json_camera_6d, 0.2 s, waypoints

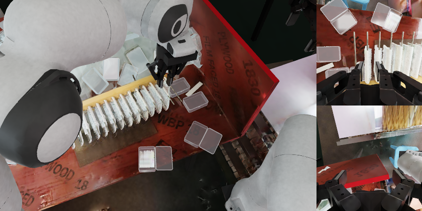R 347 -173 652, 0 53 85, 22 83 -51, 85. L 22 -78 858, -8 69 72, -90 26 -35, 23. Camera 900, 0 -52 -86
{"right": {"position": [0.347, -0.173, 0.652], "rotation": [0.975, -0.188, 0.121, 0.223, 0.829, -0.512], "gripper": 0.085}, "left": {"position": [0.022, -0.078, 0.858], "rotation": [0.422, 0.680, -0.600, -0.903, 0.255, -0.345], "gripper": 0.023}}

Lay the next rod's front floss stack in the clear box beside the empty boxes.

{"right": {"position": [0.348, -0.173, 0.652], "rotation": [0.975, -0.189, 0.120, 0.224, 0.829, -0.512], "gripper": 0.085}, "left": {"position": [0.023, -0.077, 0.859], "rotation": [0.425, 0.679, -0.598, -0.901, 0.253, -0.353], "gripper": 0.023}}
